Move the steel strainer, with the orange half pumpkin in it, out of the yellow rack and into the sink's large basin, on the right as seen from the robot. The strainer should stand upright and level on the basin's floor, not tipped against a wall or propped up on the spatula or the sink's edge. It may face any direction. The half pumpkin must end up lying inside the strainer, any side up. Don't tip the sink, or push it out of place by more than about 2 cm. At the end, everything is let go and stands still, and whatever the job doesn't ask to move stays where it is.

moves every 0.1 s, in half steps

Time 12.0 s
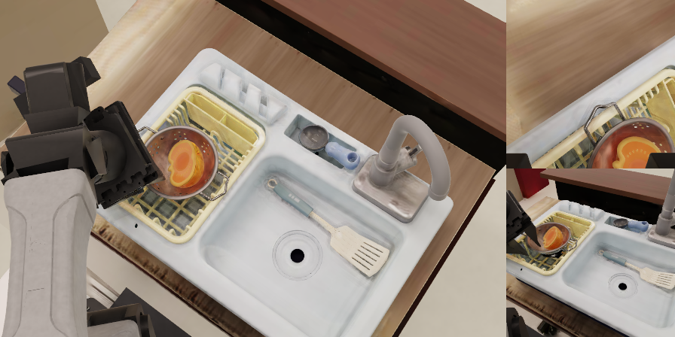C567 R473694324517587545585464538028

R503506506502502500493
R502504504502502500491
R502502502
hold
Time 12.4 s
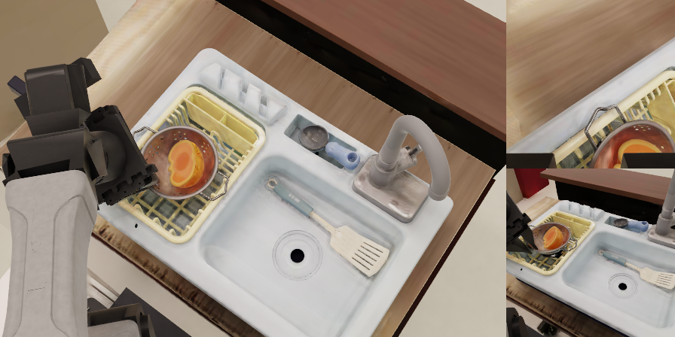C567 R473694324517587546585464537015

hold
hold
hold
hold
R502500502500500500483
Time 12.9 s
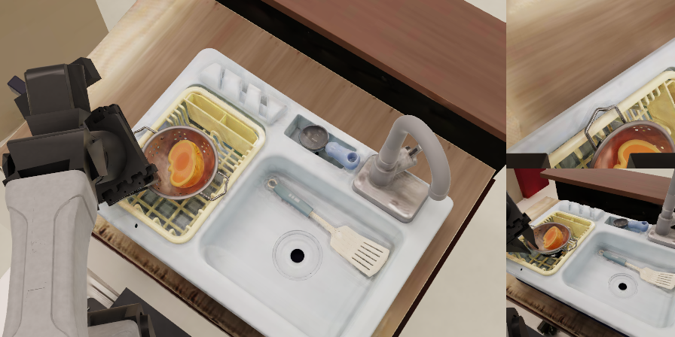C567 R473694324517587546585464537011

R502500502500500500483
R502500500500500500494
R502500500500500500494
R502500500500500500494
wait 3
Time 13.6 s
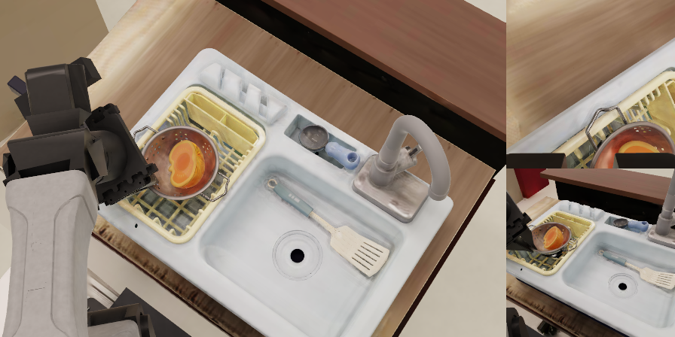C567 R473694324517587546585464538006

hold
R498486500
R494470499
R490444501500506500494
R488418503500512500494
R507404495500526500495
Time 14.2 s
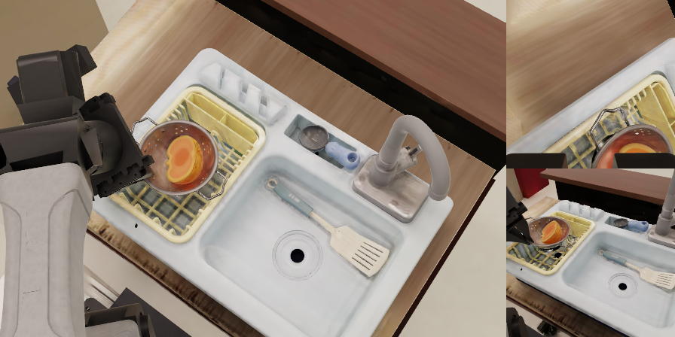C567 R472687326516586548587464535005

R528410481496536498495
R559444455490540497495
R580470439487540495495
R583486434487534495495
